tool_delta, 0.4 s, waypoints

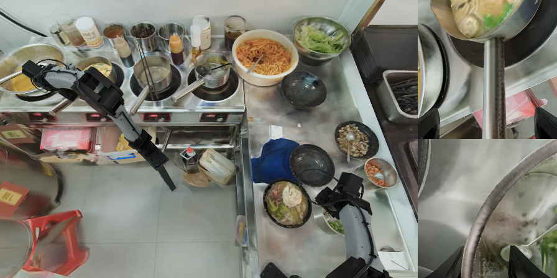R 468 888 149, 23 96 17, 65 -2 -76, 35. L -636 789 644, -25 80 55, 75 52 -41, 77. Camera 965, 0 90 44, 100 0 0

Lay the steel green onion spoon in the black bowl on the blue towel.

R543515410501505501501 L499500500500500499501
